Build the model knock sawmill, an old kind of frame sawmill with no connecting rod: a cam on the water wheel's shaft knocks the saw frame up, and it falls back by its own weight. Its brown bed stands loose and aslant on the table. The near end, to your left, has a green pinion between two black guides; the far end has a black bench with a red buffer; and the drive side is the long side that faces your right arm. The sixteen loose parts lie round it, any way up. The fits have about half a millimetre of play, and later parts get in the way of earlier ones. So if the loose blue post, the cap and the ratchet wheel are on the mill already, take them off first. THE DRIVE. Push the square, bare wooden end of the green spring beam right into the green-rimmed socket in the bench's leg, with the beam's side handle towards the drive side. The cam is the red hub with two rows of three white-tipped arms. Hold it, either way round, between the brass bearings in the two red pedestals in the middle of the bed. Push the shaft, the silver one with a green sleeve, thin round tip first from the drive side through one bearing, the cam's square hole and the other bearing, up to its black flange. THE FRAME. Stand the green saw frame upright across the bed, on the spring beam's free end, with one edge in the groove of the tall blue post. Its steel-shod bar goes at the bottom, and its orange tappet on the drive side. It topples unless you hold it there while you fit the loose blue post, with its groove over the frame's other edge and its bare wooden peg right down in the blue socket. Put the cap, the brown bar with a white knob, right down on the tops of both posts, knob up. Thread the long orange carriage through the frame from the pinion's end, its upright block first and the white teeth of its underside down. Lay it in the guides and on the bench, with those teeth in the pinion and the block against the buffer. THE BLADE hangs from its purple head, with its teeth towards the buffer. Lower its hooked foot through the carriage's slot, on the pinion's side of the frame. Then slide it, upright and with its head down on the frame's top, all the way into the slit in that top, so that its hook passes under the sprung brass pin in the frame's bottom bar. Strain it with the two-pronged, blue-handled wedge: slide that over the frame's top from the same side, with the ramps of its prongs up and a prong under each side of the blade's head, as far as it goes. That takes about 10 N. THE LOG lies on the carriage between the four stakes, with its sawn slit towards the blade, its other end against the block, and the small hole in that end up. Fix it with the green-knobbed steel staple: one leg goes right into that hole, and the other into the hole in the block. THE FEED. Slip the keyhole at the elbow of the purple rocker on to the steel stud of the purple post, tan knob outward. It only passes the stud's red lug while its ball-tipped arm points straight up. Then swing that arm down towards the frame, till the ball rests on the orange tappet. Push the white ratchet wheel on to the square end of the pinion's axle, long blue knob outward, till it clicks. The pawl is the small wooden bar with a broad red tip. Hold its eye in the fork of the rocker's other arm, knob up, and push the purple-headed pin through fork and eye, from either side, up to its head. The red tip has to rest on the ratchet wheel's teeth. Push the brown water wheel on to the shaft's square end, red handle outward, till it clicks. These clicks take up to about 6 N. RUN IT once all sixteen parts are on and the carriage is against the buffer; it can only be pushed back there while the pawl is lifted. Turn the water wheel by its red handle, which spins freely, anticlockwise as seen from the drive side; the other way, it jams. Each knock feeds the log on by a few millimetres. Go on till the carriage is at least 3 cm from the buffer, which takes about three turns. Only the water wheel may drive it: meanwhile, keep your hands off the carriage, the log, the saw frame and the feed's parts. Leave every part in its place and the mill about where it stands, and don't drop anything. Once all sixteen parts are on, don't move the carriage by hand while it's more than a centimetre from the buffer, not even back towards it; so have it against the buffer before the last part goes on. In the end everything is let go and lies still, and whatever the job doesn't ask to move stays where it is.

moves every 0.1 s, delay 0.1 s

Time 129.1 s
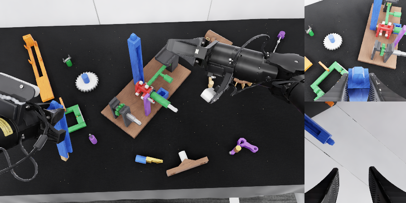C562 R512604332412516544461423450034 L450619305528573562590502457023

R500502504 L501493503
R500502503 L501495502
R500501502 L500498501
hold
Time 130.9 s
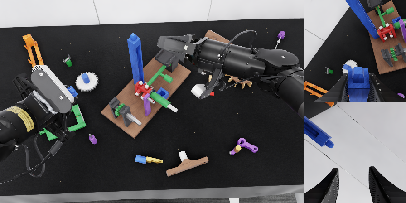C562 R508605335412517544460423450034 L458615313526565572553553433023

L512493506512515517490
L513494506513515517490
L514494505513515517490
L514494504513515517490
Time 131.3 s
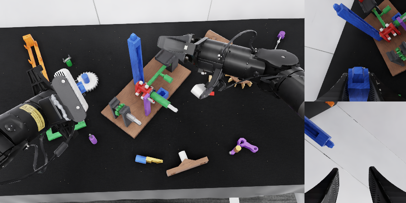C562 R507606335412517544460423450034 L462613315527560575530569434023

L514495504512514517490
L514495504512514517490
L515495504512514518490
L515494503513514518490
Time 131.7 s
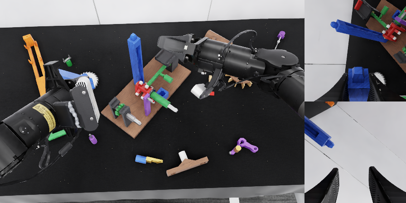C562 R507605335412517544460423450034 L467611317528556578506580440023

L515495503513514518490
L515495503513513518490
L515496503512513519490
L514497503512512519490
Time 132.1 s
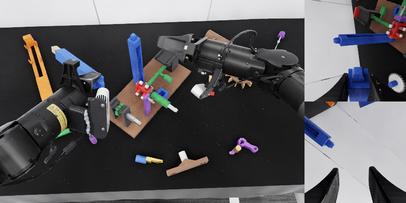C562 R507605335412517544460423450034 L473610318530552580480585452023

L514498504512512519490
L515499504513512519490
L515500504513511519490
L515501503513511520490
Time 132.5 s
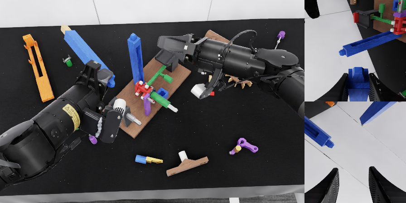C562 R507605335412517544460423450034 L478610320531548582457584467023

L515502503513511520490
L515502503512510520490
L515503503512510520490
L515504503513510520490
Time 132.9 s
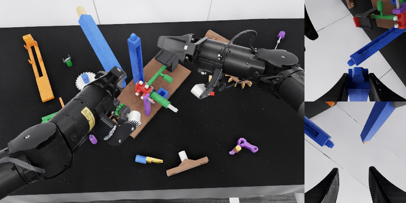C562 R507605335412517544460423450034 L484611321531545584437575483023

L514504504513510521490
L515505503513510521490
L515507502513510521490
L516507502513509520490
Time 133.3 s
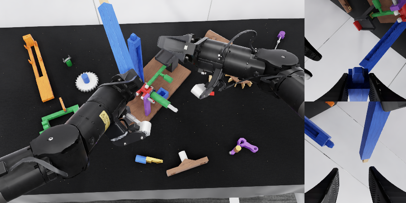C562 R507605335412517544460423450034 L490613322532542585420560500023

L515507502512509519490
L512507501511507517490
L509505501509506514490
L506504501507504512490
